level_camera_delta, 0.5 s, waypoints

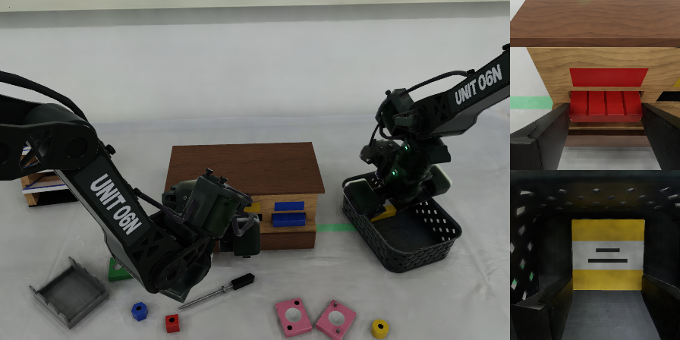R 241 540 554, -8 97 22, 94 0 34, 55. L -90 496 473, -5 55 83, 100 0 5, 55. Camera 561, 0 62 78, 100 0 0

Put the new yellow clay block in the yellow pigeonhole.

R500500500500500500489 L500500504501500501491
